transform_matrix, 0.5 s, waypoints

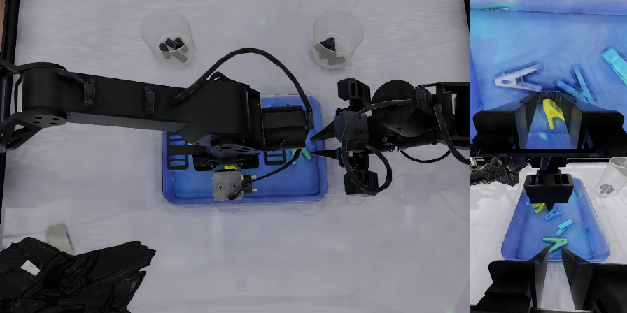R 28 -116 40, 2 72 -70, 100 -2 1, 20. L 18 37 17, 0 1 -100, 2 -100 -1, 29. Camera -128 27 707, 21 -1 -98, -3 -100 0
right matrix: 0.008 1.000 0.016 0.028 0.698 -0.017 0.716 -0.116 0.716 0.006 -0.698 0.040; gripper: 0.020
left matrix: 1.000 0.019 0.003 0.018 0.019 -1.000 0.011 0.037 0.003 -0.011 -1.000 0.017; gripper: 0.029

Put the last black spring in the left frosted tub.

right gripper: 0.019
left matrix: 0.998 0.063 -0.001 0.058 0.063 -0.998 0.023 0.043 0.001 -0.023 -1.000 0.062; gripper: 0.000
